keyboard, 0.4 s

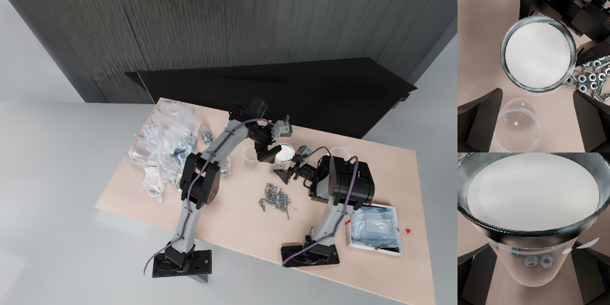R 206 886 495, -78 11 61, 62 2 79, 86. L 154 800 503, 74 67 -6, -3 -5 -100, 87. Camera 954, -2 85 53, 100 2 0

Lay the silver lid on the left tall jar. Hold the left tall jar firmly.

L> a44 r30 s30
